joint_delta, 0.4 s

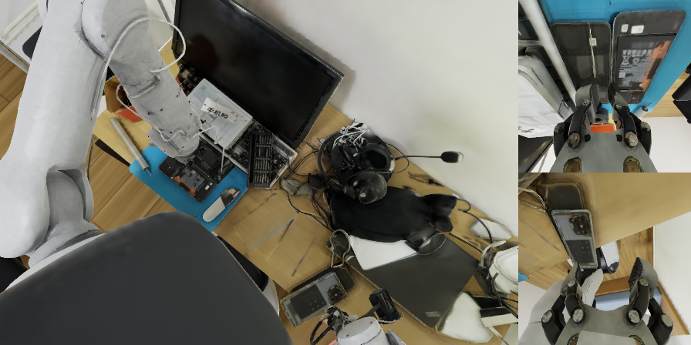R joints 51 -54 -85 -133 82 30 -1, 229 -268 92, 0 0 -100, -23 -97 0, 88. L joints 149 62 -94 -121 16 6 -15, 232 301 25, -1 0 -100, -99 -16 1, 12. Camera 203 -11 1010, 14 16 -98, 75 -66 0

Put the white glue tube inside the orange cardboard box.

R500500500500500500500501 L475487504483505492488499
